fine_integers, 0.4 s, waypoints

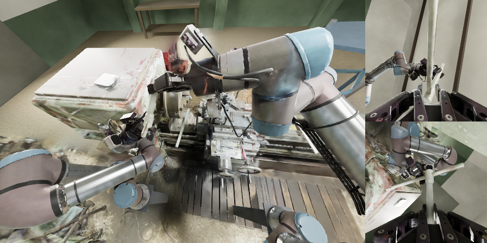R 267 204 950, 5 95 -31, -69 26 68, 19. L 229 241 854, 8 -70 71, 20 71 67, 34. Camera 31 77 1162, 54 14 -83, 14 -99 -7
26669,20351,95042,-7890,20769,14759,1881,22877,24114,85409,7611,1514,-1644,3358

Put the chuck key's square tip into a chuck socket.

26663,20341,95054,-7892,20761,14762,47,23020,23627,85886,7597,1523,-1652,0
